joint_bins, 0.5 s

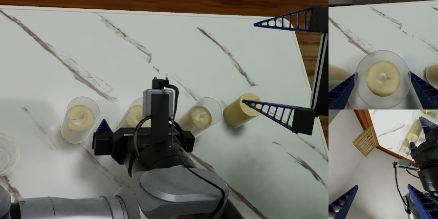R joints -14 -32 -11 -113 -89 81 4, 370 -113 275, 33 81 -48, -87 5 -50, 103. L joints -44 17 -80 -94 -9 84 -5, 364 -4 32, 71 0 -70, 0 -100 0, 103. Camera 151 199 716, 31 -34 -89, -11 -94 32

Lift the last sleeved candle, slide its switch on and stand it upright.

128 128 128 128 128 128 128 255 128 133 129 84 129 167 135 255
